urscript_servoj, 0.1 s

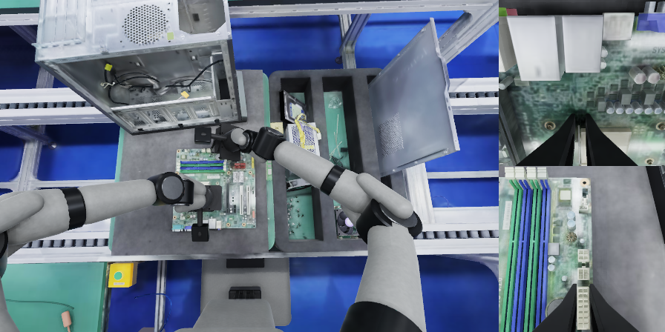R joints -47 26 -65 -90 20 28 -41, 491 73 21, 0 62 -78, 100 0 0, 10. L joints -87 36 -113 -105 -32 -16 -41, 334 91 16, 0 0 -100, 0 100 0, 9. Torso joints 671. Base. Camera 260 -39 770, 23 1 -97, -1 -100 -1
servoj([-0.8161, 0.4524, -1.1280, -1.5728, 0.3450, 0.4901, -0.7092]) # right
rq_move(226) # right
servoj([-1.5235, 0.6248, -1.9668, -1.8372, -0.5633, -0.2860, -0.7206]) # left
rq_move(230) # left
set_torso([0.671])
set_base([0.000, 0.000, 0.0000])

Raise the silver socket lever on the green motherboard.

rq_move(255) # right
servoj([-1.5235, 0.6248, -1.9667, -1.8373, -0.5633, -0.2861, -0.7139]) # left
rq_move(255) # left
set_base([0.000, 0.000, -0.0002])
